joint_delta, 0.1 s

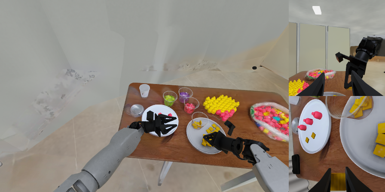R joints 20 -36 1 114 -97 -39 -30, 465 -268 137, 58 43 -70, -23 -73 -64, 20. L joints 22 18 -47 -67 56 -28 73, 512 -97 219, -8 -89 46, -100 9 0, 39. Torso joints -205. Base. Camera 157 58 819, 66 -2 -75, -2 -100 0

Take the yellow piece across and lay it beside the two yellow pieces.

R495506502486463505556497 L500500500500500500500501
